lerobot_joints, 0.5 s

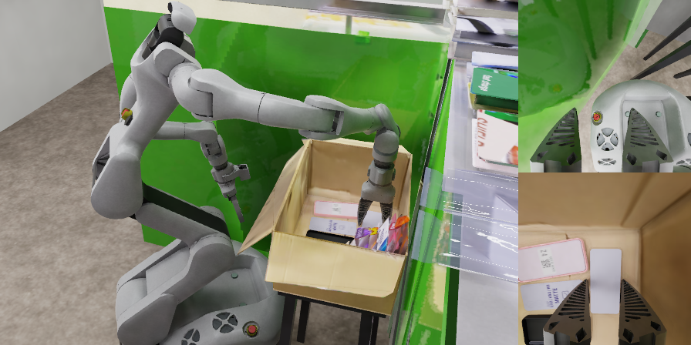R joints 36 -35 -110 -73 48 -61 41, 562 -239 -33, 0 0 -100, 85 -52 0, 73. L joints 93 -2 2 -124 1 66 2, 199 211 -258, 26 0 -97, 0 -100 0, 119. Base. Camera -104 -1378 1037, 20 80 -56, 97 -24 0
{"right_j1.pos": 36.2, "right_j2.pos": -35.1, "right_j3.pos": -109.6, "right_j4.pos": -73.3, "right_j5.pos": 48.3, "right_j6.pos": -60.5, "right_j7.pos": 41.3, "right_grip.pos": 61, "left_j1.pos": 93.0, "left_j2.pos": -1.6, "left_j3.pos": 1.9, "left_j4.pos": -123.6, "left_j5.pos": 0.7, "left_j6.pos": 65.7, "left_j7.pos": 1.7, "left_grip.pos": 99, "forward.pos": 0.0, "left.pos": 0.0, "turn_left.pos": 0.0}

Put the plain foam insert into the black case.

{"right_j1.pos": 36.3, "right_j2.pos": -35.0, "right_j3.pos": -109.4, "right_j4.pos": -73.5, "right_j5.pos": 48.6, "right_j6.pos": -61.0, "right_j7.pos": 40.8, "right_grip.pos": 52, "left_j1.pos": 93.0, "left_j2.pos": -1.6, "left_j3.pos": 1.9, "left_j4.pos": -123.6, "left_j5.pos": 0.7, "left_j6.pos": 65.7, "left_j7.pos": 1.7, "left_grip.pos": 99, "forward.pos": 0.0, "left.pos": 0.0, "turn_left.pos": 0.0}
